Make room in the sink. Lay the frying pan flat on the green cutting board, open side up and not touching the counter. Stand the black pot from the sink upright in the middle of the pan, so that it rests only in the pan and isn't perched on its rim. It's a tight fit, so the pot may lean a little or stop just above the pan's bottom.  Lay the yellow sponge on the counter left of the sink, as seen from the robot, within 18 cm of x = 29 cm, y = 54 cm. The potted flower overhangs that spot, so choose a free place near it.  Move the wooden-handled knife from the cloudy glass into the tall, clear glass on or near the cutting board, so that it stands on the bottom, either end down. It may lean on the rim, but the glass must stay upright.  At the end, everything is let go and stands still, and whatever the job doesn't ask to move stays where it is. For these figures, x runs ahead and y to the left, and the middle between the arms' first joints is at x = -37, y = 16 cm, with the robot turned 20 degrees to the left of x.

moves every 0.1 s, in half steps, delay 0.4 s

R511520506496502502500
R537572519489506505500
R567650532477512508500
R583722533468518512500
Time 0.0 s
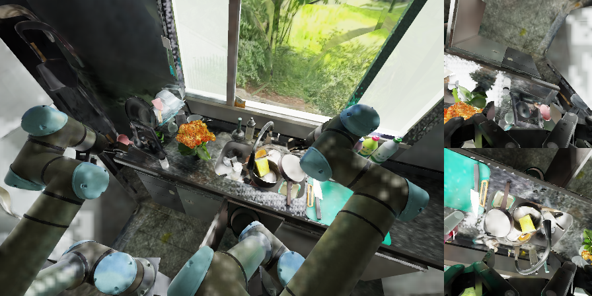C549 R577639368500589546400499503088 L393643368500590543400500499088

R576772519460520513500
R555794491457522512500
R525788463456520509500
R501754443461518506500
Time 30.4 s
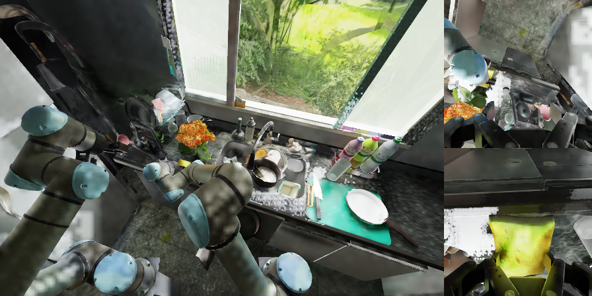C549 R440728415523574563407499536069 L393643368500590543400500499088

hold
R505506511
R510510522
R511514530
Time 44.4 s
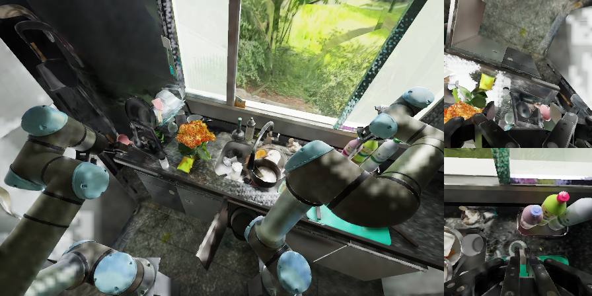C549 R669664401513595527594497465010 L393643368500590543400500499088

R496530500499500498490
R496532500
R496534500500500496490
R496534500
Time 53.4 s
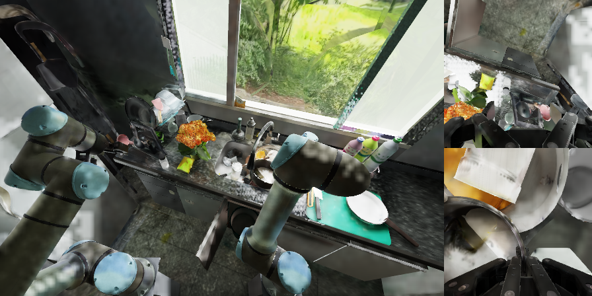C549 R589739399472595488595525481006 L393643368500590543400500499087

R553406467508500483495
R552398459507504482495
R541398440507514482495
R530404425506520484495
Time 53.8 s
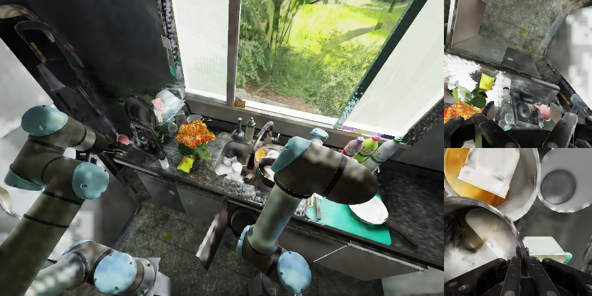C549 R597727395476597490596522482006 L393643368500590543400500499087

R516414408505528487495
R512416405503530488495
R507422403503532488495
R509424406503530488495
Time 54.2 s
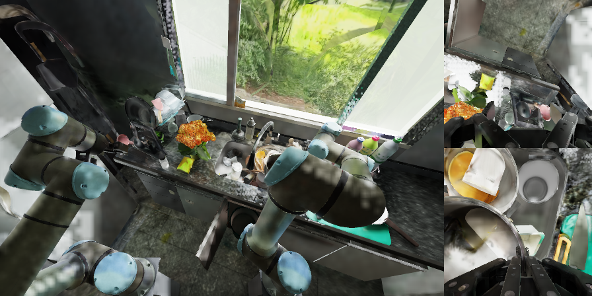C549 R605710385486599496596512477006 L393643368500590543400500499087

R507440422504526489495
R505452438503520492495
R501476469501510497495
R500488485
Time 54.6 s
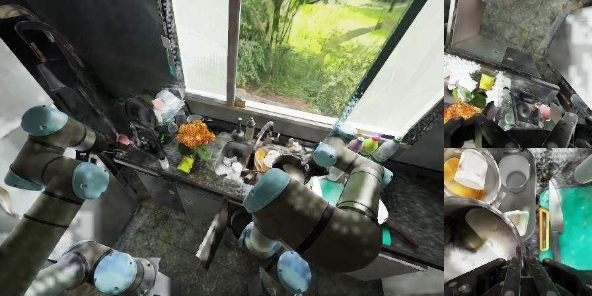C549 R607695368494600500591506459006 L393643368500590543400500499087

hold
hold
hold
hold
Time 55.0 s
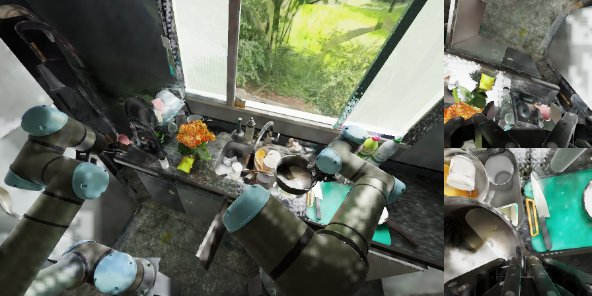C549 R607689361497600501587504451006 L393643368500590543400500499087

R525496502
R589492504500504500495
R679492499500506500495
R762498477502508499495
R811510442501508497495
R708512451
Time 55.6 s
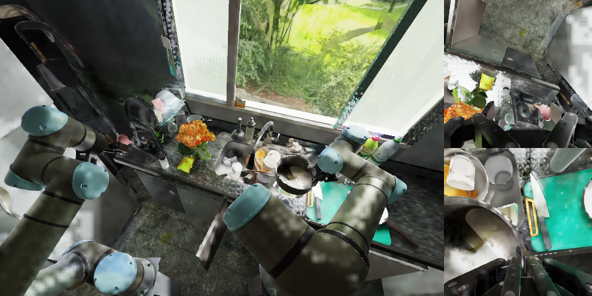C549 R612688361497600502587504451006 L393643368500590543400500499087

R703522425500506500495
R703532401501506502495
R682528408
R628528419
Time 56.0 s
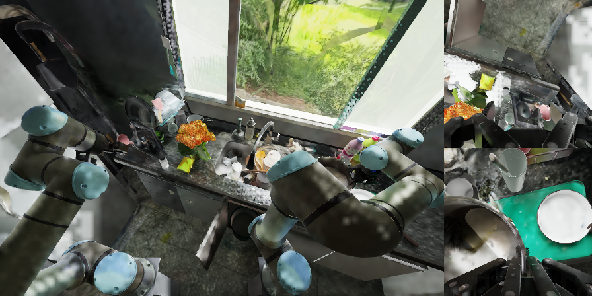C549 R661689354498600502584503446006 L393643368500590543400500499087

R583520441500502500495
R571516449
R517506488
hold
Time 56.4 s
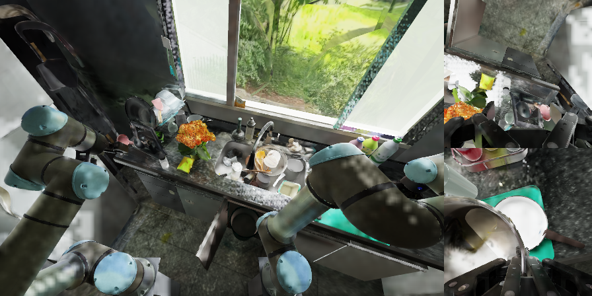C549 R688693340497600503583504444006 L393643368500590543400500499087

hold
hold
hold
R528546509
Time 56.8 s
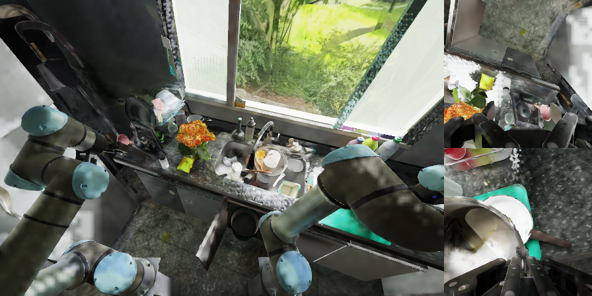C549 R697695334497600503582504443006 L393643368500590543400500499087

R576632527
R592670534
R555614521
R516534506
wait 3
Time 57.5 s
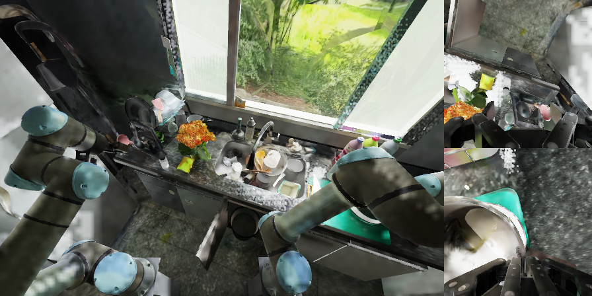C549 R710718338497600503582504443006 L393643368500590543400500499087

R498508501
R498518501
R500528500
R500530500
R500524500
R498520501
R498512501498500501526
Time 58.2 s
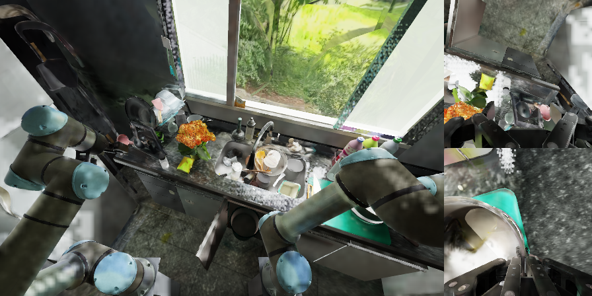C549 R710720338498600503582504443006 L393643368500590543400500499087

R498508501498500501526
R500502500500500500525
R499502498500500500512
hold
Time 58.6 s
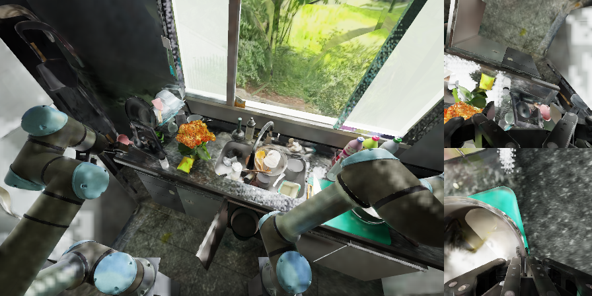C549 R710723338498600503582504443006 L393643368500590543400500499087

hold
hold
hold
hold
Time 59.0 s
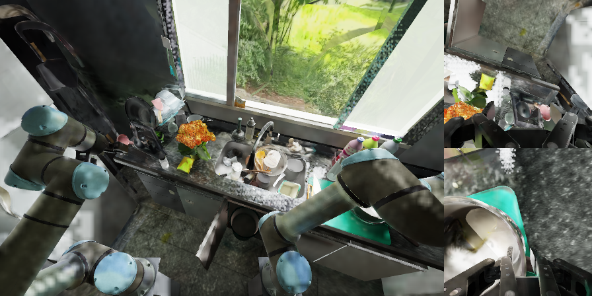C549 R710724338498600502582503443031 L393643368500590543400500499087

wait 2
R500476500
R500450500
R499418494500500500510
R496406486500500500510
R491394471500500500522
R489388461502500499513
R489404461501500497519
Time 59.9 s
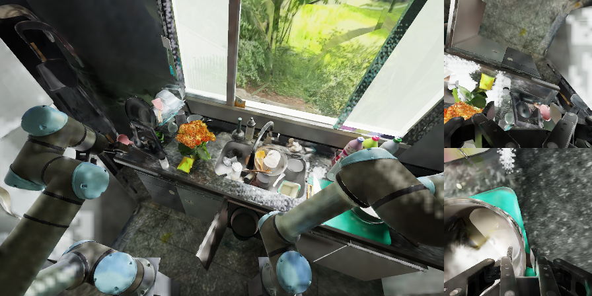C549 R709717338497600502582504443032 L393643368500590543400500499087

R491422471501500497507
R496460486500500500507
R499480494
hold
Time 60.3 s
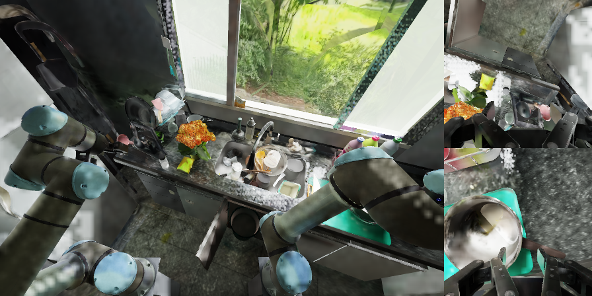C549 R707697332497600503582504443055 L393643368500590543400500499087

hold
hold
hold
hold
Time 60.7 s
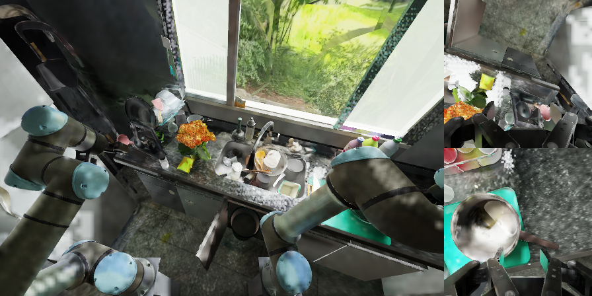C549 R706692330497600502582504443062 L393643368500590543400500499087

hold
hold
hold
hold
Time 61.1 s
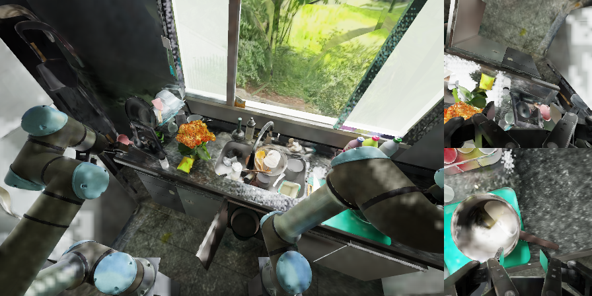C549 R706692330497600503582504443062 L393643368500590543400500499087

hold
hold
hold
hold
